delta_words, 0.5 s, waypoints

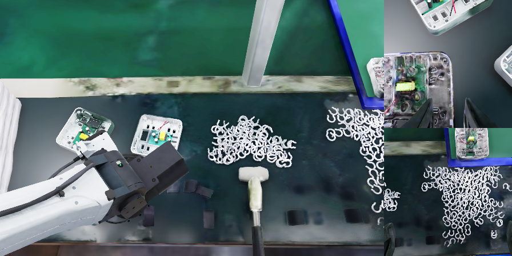R 371 405 250, 2 88 47, 100 -1 -2, 98. L -165 655 203, -33 84 44, 80 1 59, 28. Camera 712, -2 90 43, 100 2 0

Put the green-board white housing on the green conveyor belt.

R right 0 L left 2 down 6 away 4 tipaway 2 ccw 1 tipleft 1 close 1
